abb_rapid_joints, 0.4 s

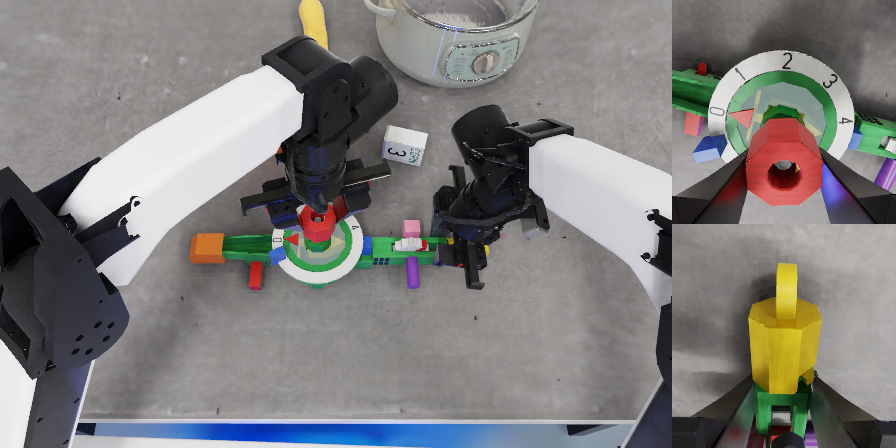R joints 20 108 73 -49 -14 108, 327 -137 25, -2 26 -97, -100 -4 1, 30. L joints -43 123 117 -81 -1 -60, 319 20 109, 0 -1 -100, 31 -95 1, 40. Camera 4 -1 706, 46 0 -89, 3 -100 2
T_ROB_R: MoveAbsJ [20.1,108.1,73.4,-48.5,-14.5,108.2], vmax, fine, tool0;
T_ROB_R: g_MoveTo 30.0;
T_ROB_L: MoveAbsJ [-42.7,123.2,116.6,-80.8,-0.9,-60.1], vmax, fine, tool0;
T_ROB_L: g_MoveTo 39.8;

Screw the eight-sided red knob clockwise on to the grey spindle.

T_ROB_R: g_MoveTo 0.0;
T_ROB_L: MoveAbsJ [-43.1,123.5,116.8,-80.9,-2.0,-8.2], vmax, fine, tool0;
T_ROB_L: g_MoveTo 0.0;
